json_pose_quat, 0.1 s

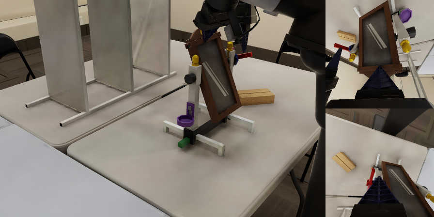R 336 -129 278, -24 10 -96, -25 95 16, 0. L 400 8 330, 42 -26 -87, 38 92 -9, 0. Camera -206 912 640, 58 -68 -45, -76 -65 0
{"right": {"position": [0.336, -0.129, 0.278], "rotation": [0.115, 0.136, -0.982, -0.067], "gripper": 0.000}, "left": {"position": [0.400, 0.008, 0.330], "rotation": [0.239, 0.177, 0.950, -0.094], "gripper": 0.000}}

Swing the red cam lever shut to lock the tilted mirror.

{"right": {"position": [0.334, -0.130, 0.275], "rotation": [0.115, 0.136, -0.982, -0.065]}}
